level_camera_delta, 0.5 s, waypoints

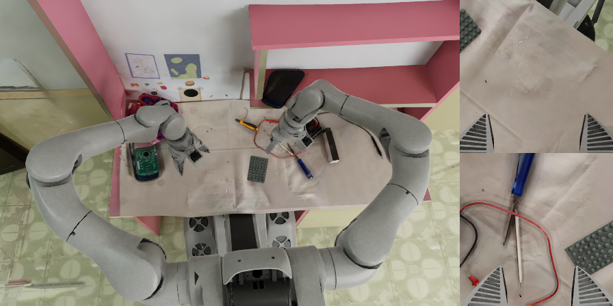R 159 1191 563, -13 98 13, -71 0 -70, 92. L -154 1148 468, 10 99 1, -76 9 -64, 119. Camera 1258, -2 92 40, 100 2 0

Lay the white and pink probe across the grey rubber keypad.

R499498502499496497501 L500500500
